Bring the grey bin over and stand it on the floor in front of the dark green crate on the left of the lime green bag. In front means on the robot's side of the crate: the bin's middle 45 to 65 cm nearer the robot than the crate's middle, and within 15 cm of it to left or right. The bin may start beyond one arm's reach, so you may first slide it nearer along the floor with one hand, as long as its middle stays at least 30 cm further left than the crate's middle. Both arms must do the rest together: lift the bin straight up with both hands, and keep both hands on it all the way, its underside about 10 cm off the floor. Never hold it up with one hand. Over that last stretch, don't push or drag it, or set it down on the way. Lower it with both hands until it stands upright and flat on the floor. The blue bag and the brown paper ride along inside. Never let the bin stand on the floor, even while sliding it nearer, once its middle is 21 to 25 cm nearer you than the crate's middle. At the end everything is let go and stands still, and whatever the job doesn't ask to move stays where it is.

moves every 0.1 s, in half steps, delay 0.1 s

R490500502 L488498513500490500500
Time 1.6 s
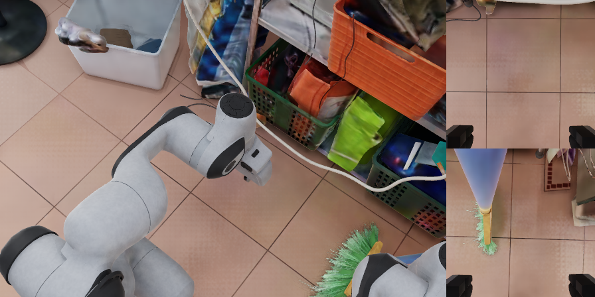C562 R600785311500600499581499441079e531700219 L504784389499600500579500438079e434699298

R480500501 L477496525500482500500
R466498501503500500500 L460494542501472499500
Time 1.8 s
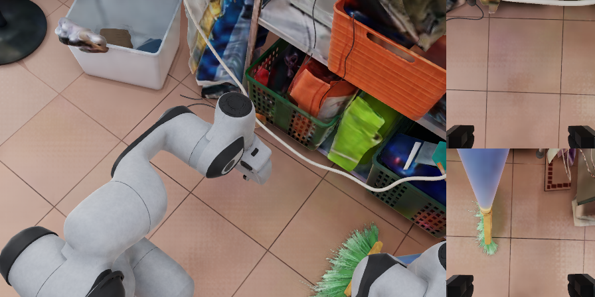C562 R599785311500600499581499441078e531700219 L503784391500600500581500442078e434699298

R460498501 L456494550501466499500
R459498506503500500500 L452494554501464499500
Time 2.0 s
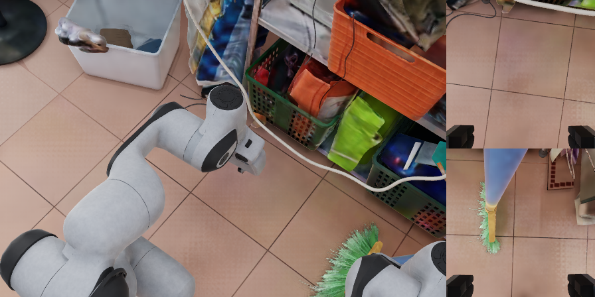C562 R596785311500600500581500441078e529701216 L498783395500600500588500452078e436699298

R459500508503502500500 L454494552500466500500
R461498510 L454492552500466500500
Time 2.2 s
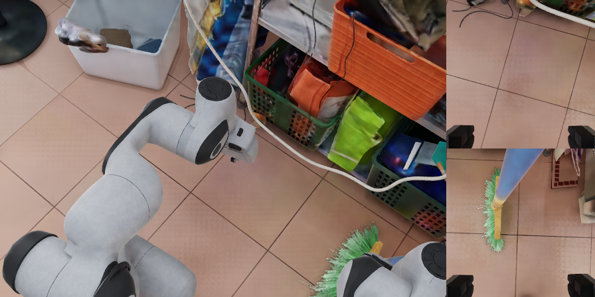C562 R592785312500600500581500441078e528702214 L493782400501600500593499464078e438698298

R461498507503500500500 L454492552501464499500
R461498510503500500500 L452494554501464499500
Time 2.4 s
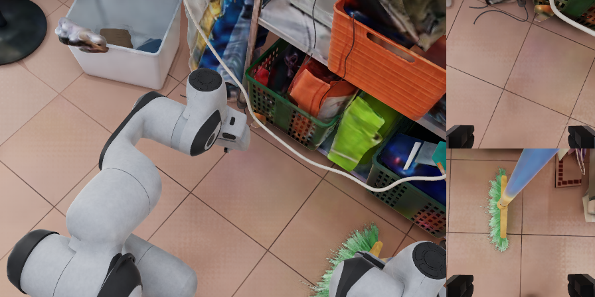C562 R588785313500600502581501441078e527704212 L488781405502600501597499477078e440697300

R461500513504500501500 L454496552501464499500
R461500513 L454494552500464500500
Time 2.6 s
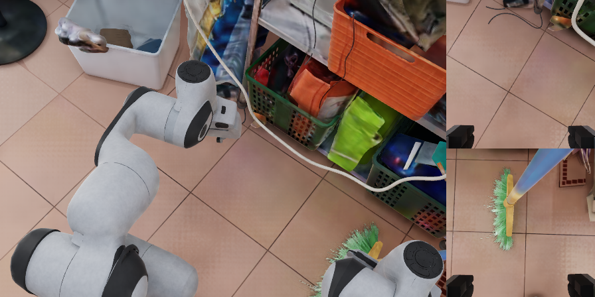C562 R584784314500600503581501441078e527705210 L483781411502600501600498490078e442696302

R462498514503502500500 L454494552501464499500
R464498515 L454494552501464499500
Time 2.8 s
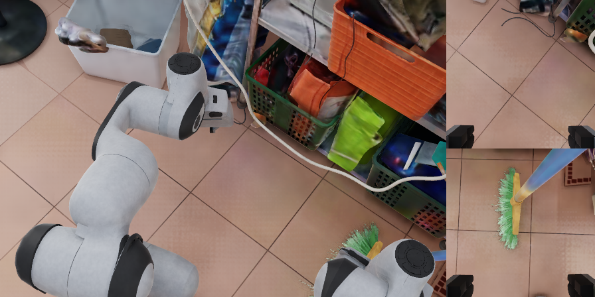C562 R580784315500600504581502441078e527705209 L478780416503600502600497504078e444695304

R464500515504500498500 L454496552501464499500
R464500518 L454496552499464499500
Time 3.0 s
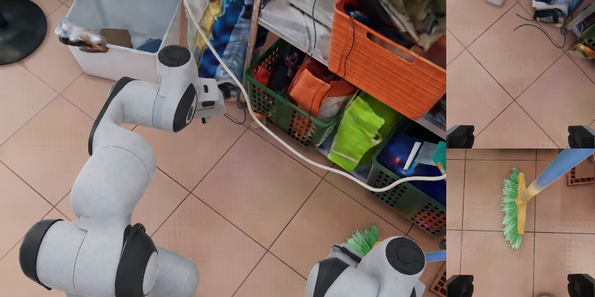C562 R576784317500600504581502441078e527706208 L473780421503600503598497518078e446694307

R464500518 L454494555499464499500
R464500518503500500500 L457496555500464497500
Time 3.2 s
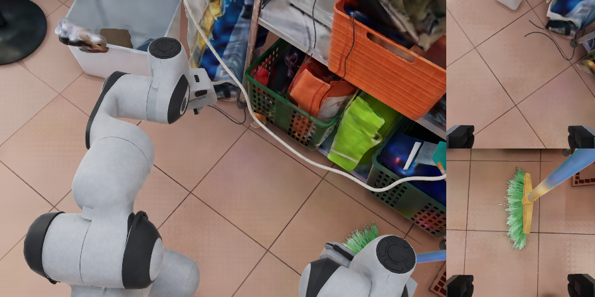C562 R573784318501600506581503441078e527706207 L468779426503600503595496531078e447693311

R465498520 L457496555501464499500
R465500522 L456498552501462499500
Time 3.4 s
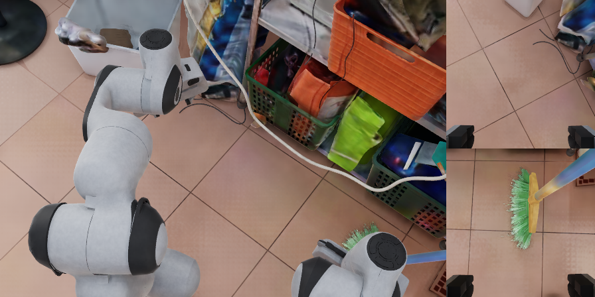C562 R569784320501600507581503441078e528706207 L464778432503600504590495544078e448693316

R465500522501502501500 L456498552501462499500
R465500525 L459498555500464497500
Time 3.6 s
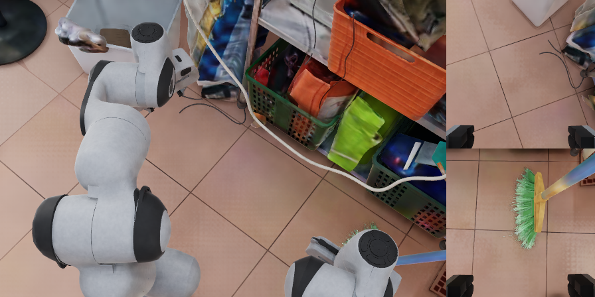C562 R565784322501600507581504441078e528706207 L459778437503600505583495556078e449692320

R467498524503500500500 L459500555500464497500
R467498524 L462502555500462497500
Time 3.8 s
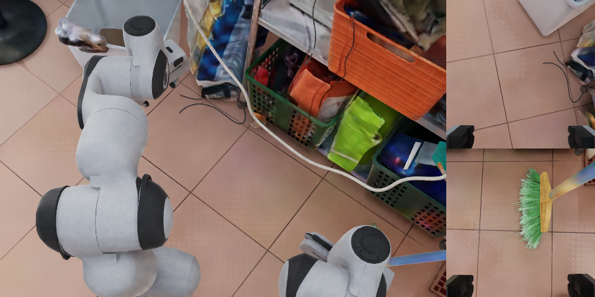C562 R562784324500600508581504441078e529705208 L454778442503600506574494567078e450692324

R467500524503500500500 L464502554501462499500
R467500524 L464502554501462499500
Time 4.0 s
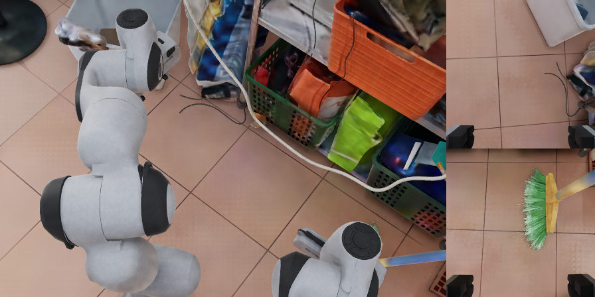C562 R559783327501600509581505441078e530705209 L450778448503600506564493577078e451692330

R467500527503502500500 L462502555501462499500
R467498527 L465506555500464497500
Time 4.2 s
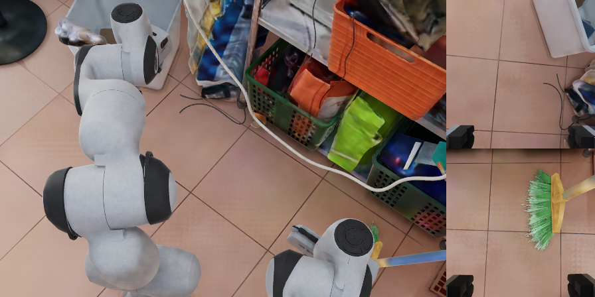C562 R555783329501600510581505441078e530704210 L446778453503600507552492585078e451693334

R467500527503500500500 L471506555500464497500
R467500527 L472508556500468497500
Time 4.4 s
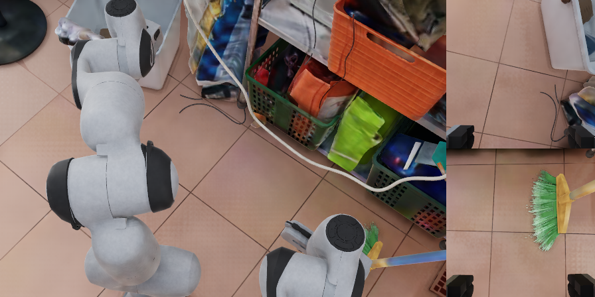C562 R552783331501599511580506441078e531703212 L443779458503600508540492591078e451694340

R467500527 L471508558500472500500
R470500526501500501500 L471512560500484500500
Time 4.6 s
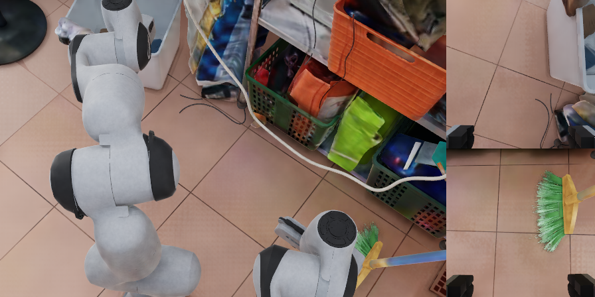C562 R549783334501599511581506441078e531702213 L440780464502600508529491595078e452695345

R470498529 L471514563
R470500526e495492523 L474516566
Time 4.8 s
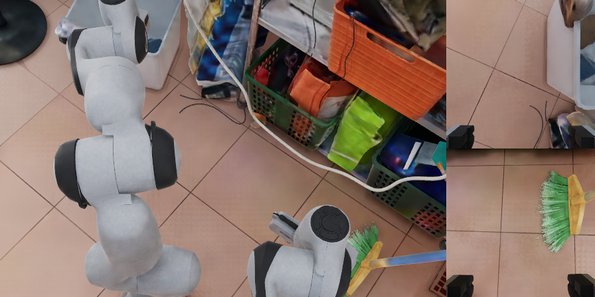C562 R546783337501599512581507441078e532701216 L437781470501600509525491597078e452697351

R468500528503502500500e494492524 L475518567
R470500529 L482520568
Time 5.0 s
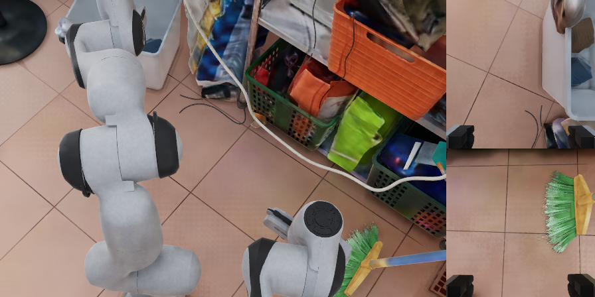C562 R542783339500599512581507441078e531700218 L434783476501600509525491597078e452700358

R473500526 L488520563
R481500518 L491514538
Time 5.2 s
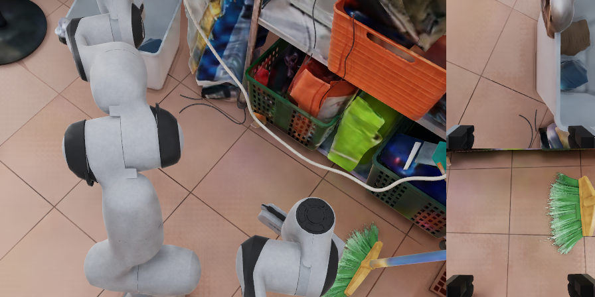C562 R539783342501599513580507441078e531699220 L432785483501600509525491597078e452703364

R486498515 L495512531
R488500513 L497512530
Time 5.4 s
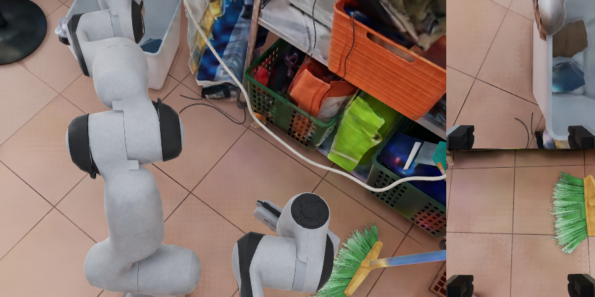C562 R537783343500599513580508441078e531698222 L432787487501600508525491597078e452706368

R485500516 L497514535
R489502515503500500500 L498514528
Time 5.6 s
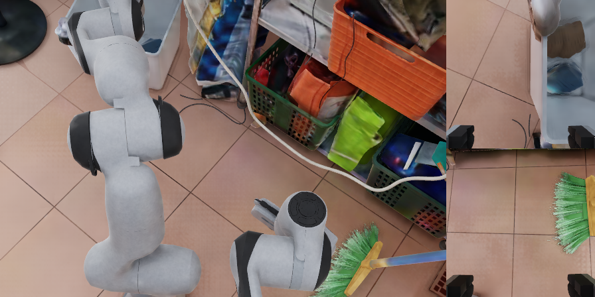C562 R536783344500599513580508441078e531698223 L431788490501600509525491597078e452707371

R496500510 L498506517
R493502507 L499504513
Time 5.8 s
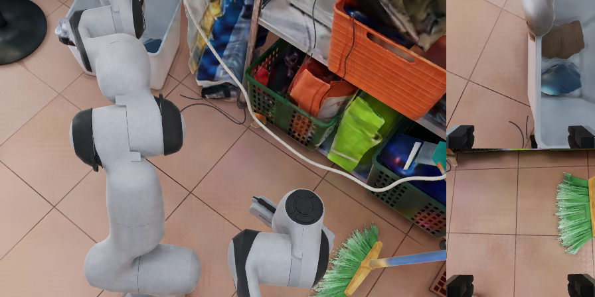C562 R535783346500599514580508441078e532698224 L431789492501600508525491597078e452709373

R492502506 L500508514
R492500509 L501510517
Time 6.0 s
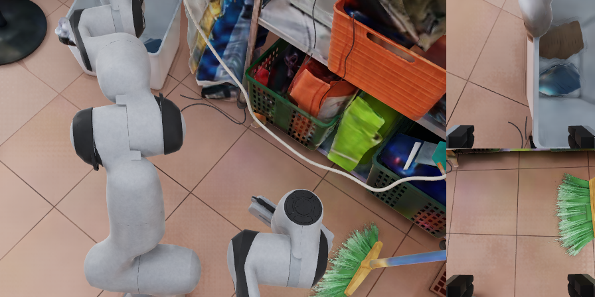C562 R535783346501599515580508441078e532698224 L431789493501600508525491597078e452710374

R495500509 L501508517
R495500509 L500506514
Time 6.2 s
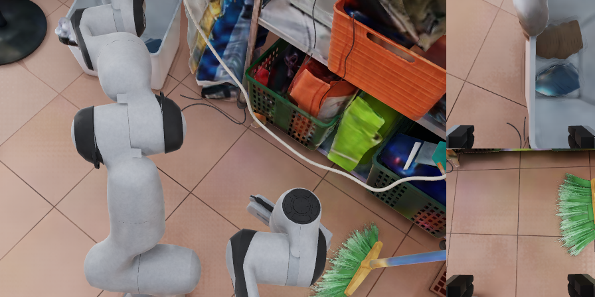C562 R534783347500599515580509441078e532697225 L431791495501600508525491597078e452711376

R495500509 L500506511
R497500506 L499504507
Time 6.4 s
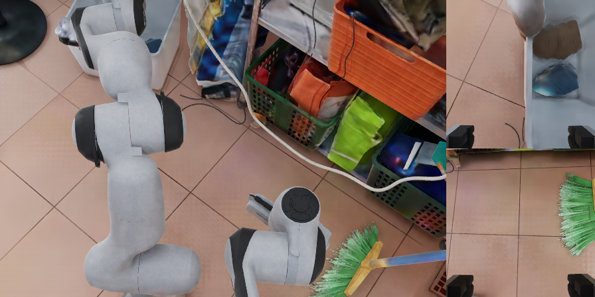C562 R533783347500599515580509441078e532697226 L431791496501600508525491597078e452712377

L499502504
hold
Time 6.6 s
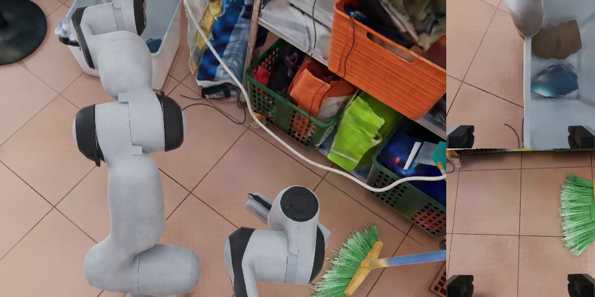C562 R533783348500599515580509441078e532697226 L431791497501600508525492597078e452712377

hold
hold
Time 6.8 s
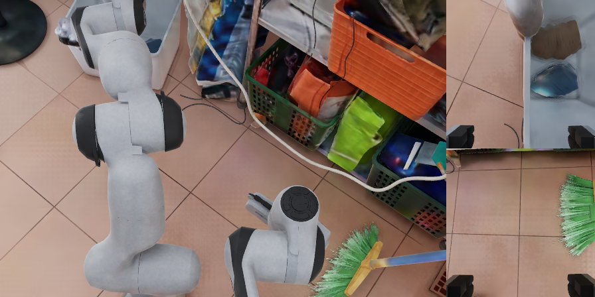C562 R533783348500599515580509441078e532697226 L431791497502600508525492597078e452713378

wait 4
L488522510500502500462
L477542522500504500462
L479556522500504500475
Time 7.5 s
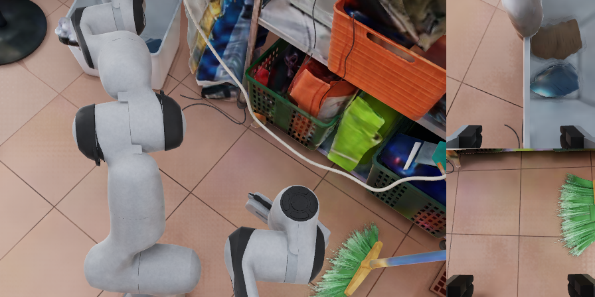C562 R533783348500599515580508441078e532697226 L430794498502600508526492596054e452714379

L493548516
L503532506501502499511
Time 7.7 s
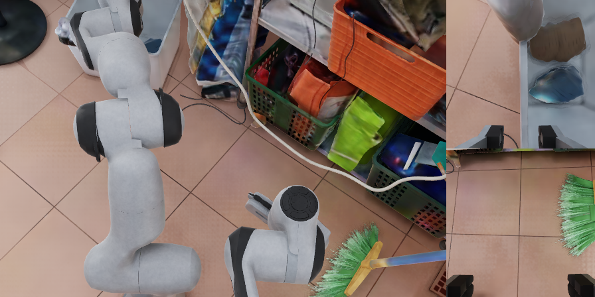C562 R533783348500599515580508441078e532697226 L428800500502600508527492596034e451717382

L500516503
L497518503
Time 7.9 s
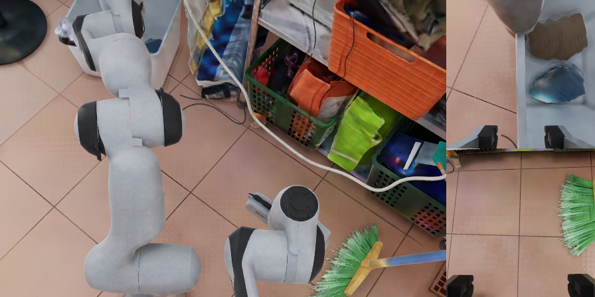C562 R533783348500599515580508441078e532697226 L428803500503600508527492596039e451718384

L500516503
L503520503
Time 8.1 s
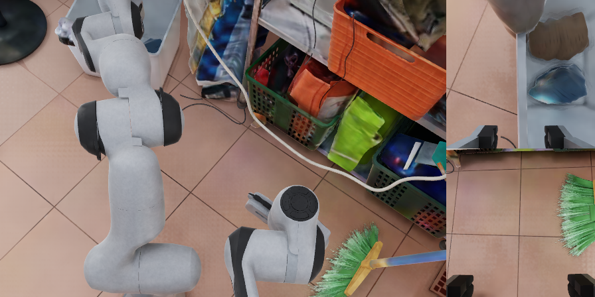C562 R533783348500599515580508441078e532697226 L428804501503600508528492596039e451719384

L500518503
L500514500
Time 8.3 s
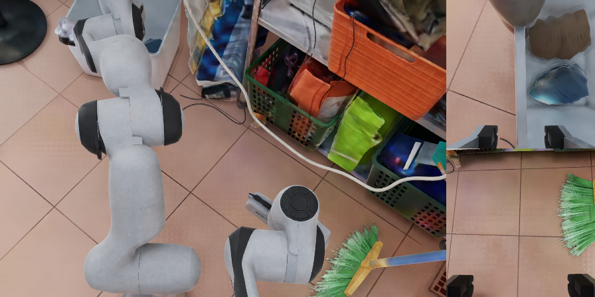C562 R533783348500599515580508441078e532697226 L428806501503600508528492596039e451720385

L500514500
L500514500
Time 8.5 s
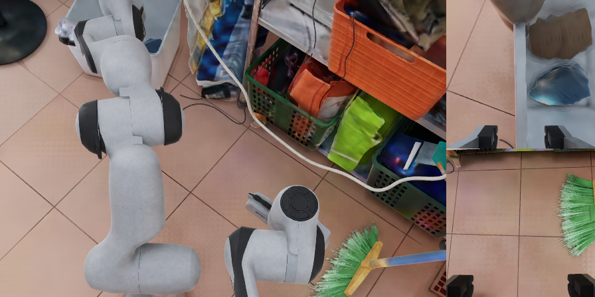C562 R533783348500599515580508441078e532697226 L428808501503600508528492596039e451720385

L501512501
L500506500
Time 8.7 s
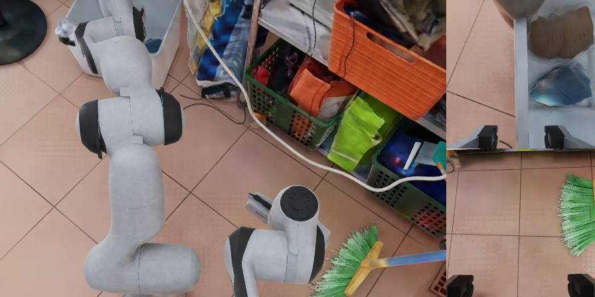C562 R533783348500599515580508441078e532697226 L428809501503600508528492596039e451721386

hold
hold
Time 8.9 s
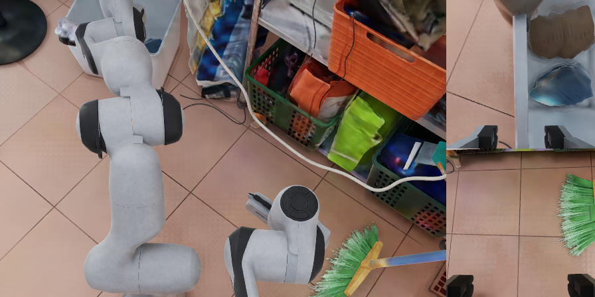C562 R533783348500599515580508441078e532697226 L428810501503600508528492596039e451721386

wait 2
L500500500501500501461
L500498500500500500461
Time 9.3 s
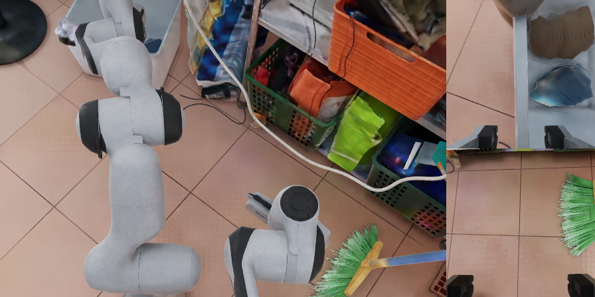C562 R533783348500599515580508441078e532697226 L428810501503600508528491596031e451721386

L501498499499500501475
L501498499499500501490
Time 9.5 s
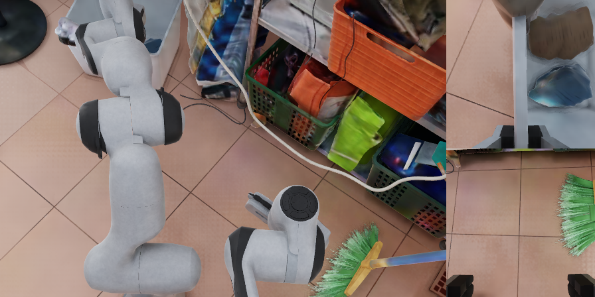C562 R533783348500599515580508441078e532697226 L428810501503600508527491596010e451721386

L501498499499500501490
L501498499500500500490
L488498486
L478498474
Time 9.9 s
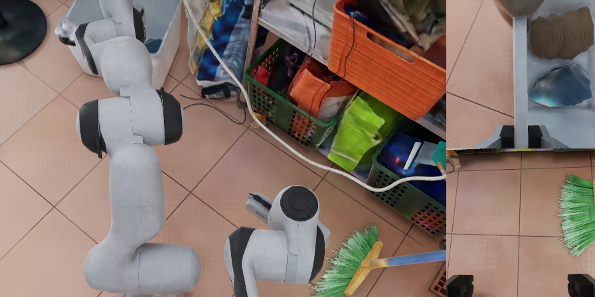C562 R533783348500599515580508441078e532697226 L428810501503600508527491596010e451721385

L463500455
L457498443
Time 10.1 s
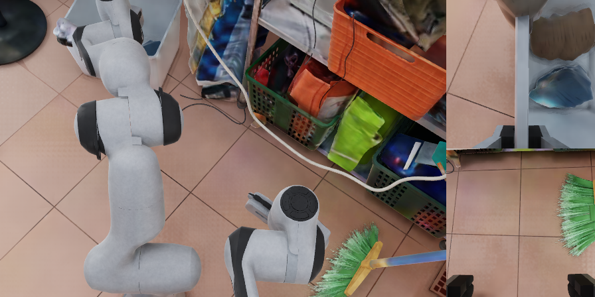C562 R533783348500599515580508441078e532697226 L425810498503600508528491596009e450719384

L457498438500502500491
L460498438500504500491
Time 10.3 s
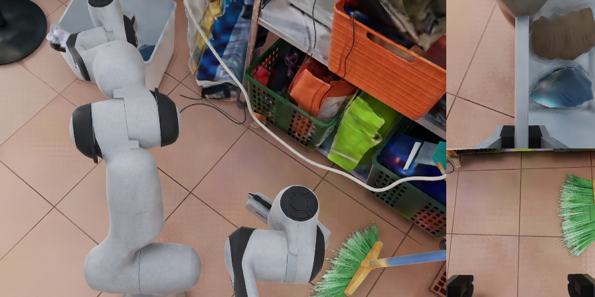C562 R533783348500599515580508441078e532697226 L421810492503600508528491596009e449716381

L467498439500504500491
L468498437501504501491
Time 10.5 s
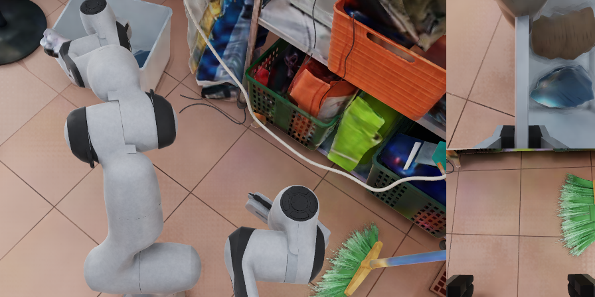C562 R533783348500599515580508441078e532697226 L417810486503600508530492595009e448712377

L471498434501506501491
L472498433501508501491
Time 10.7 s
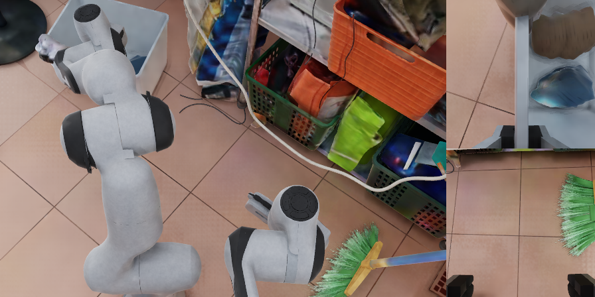C562 R533783348500599515580508441078e532697226 L414810480503600508531491595009e447709373

L478498430499508501491
L481498430499508501491
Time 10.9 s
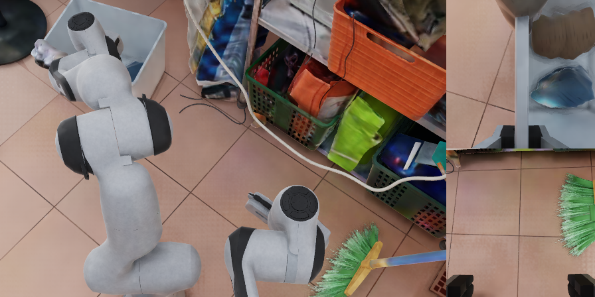C562 R533783348500599515580508441078e532697226 L411810473503600508534491594009e447706369

L486498430500508500491
L489498430500510500491
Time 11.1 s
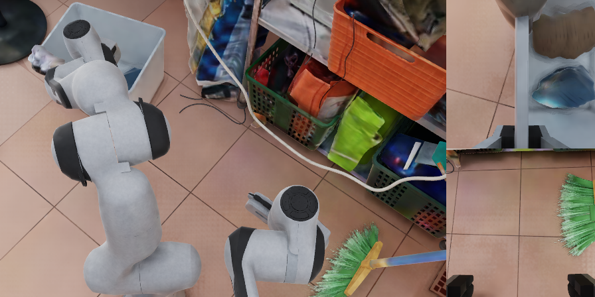C562 R533783348500599515580508441078e532697226 L410810466503600508537492593009e446704364

L495498427500510500491
L498498426501510501491
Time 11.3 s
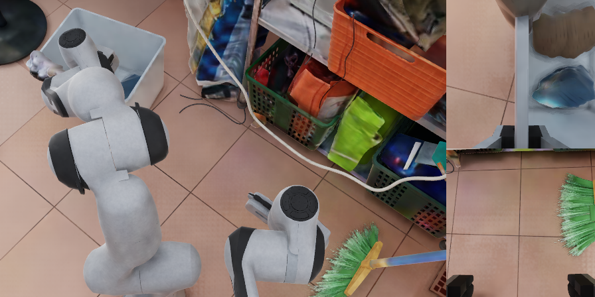C562 R533783348500599515580508441078e532697226 L409810459504600508540491591009e446701359

L505498428501510501491
L508498428499510501491
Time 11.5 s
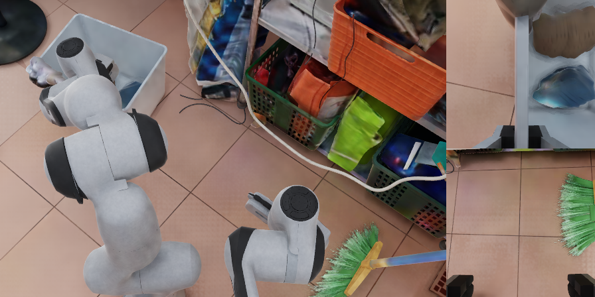C562 R533783348500599515580508441078e532697226 L409810452504600508543491590009e446699354

L512498429499510501491
L513496430500510500491
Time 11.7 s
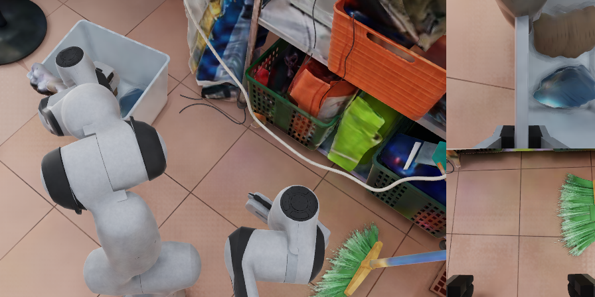C562 R533783348500599515580508441078e532697226 L410810445504600507547492588009e446696348

L518496432501510501491
L522496433501510501491
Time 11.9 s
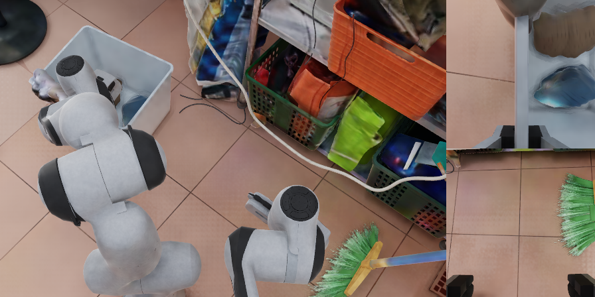C562 R533783348500599515580508441078e532697226 L411810438505600507550492586009e446695342

L528496435501510501491
L529496437500508500491
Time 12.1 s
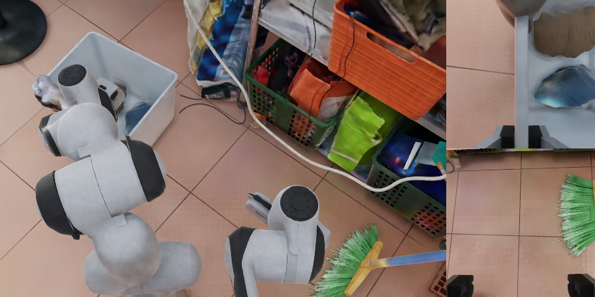C562 R533783348500599515580508441078e532697226 L414810431505600507553491585009e447693336

L531496438500508500491
L532496440501506501491
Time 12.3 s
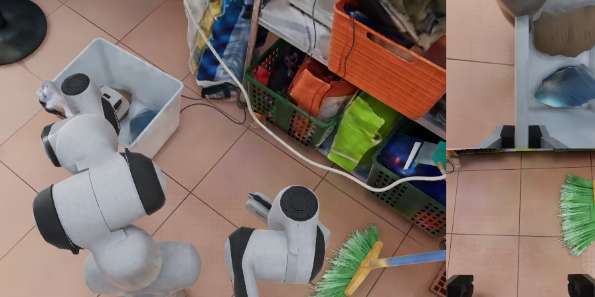C562 R533783348500599515580508441078e532697226 L417810424505600507555491583009e447693329

L538496439501506501491
L535496445
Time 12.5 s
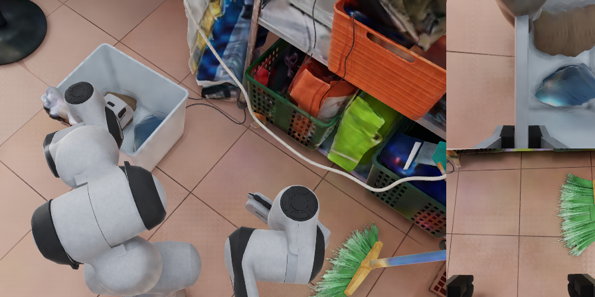C562 R533783348500599515580508441078e532697226 L421810418506600507557491582009e448692323

L523496467
L518496475
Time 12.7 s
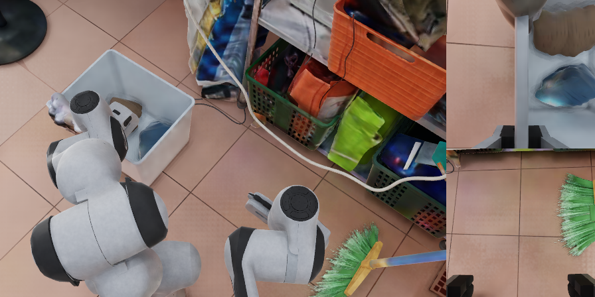C562 R533783348500599515580508441078e532697226 L424810413506600507558491581009e449693316

L519496477499502501491
L522496471
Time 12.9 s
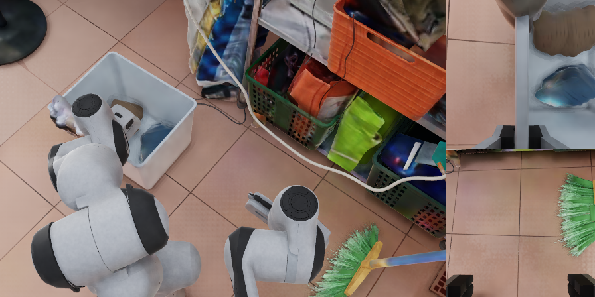C562 R533783348500599515580508441078e532697226 L426810411505600507558491581009e449693313

L518496475
L508496486
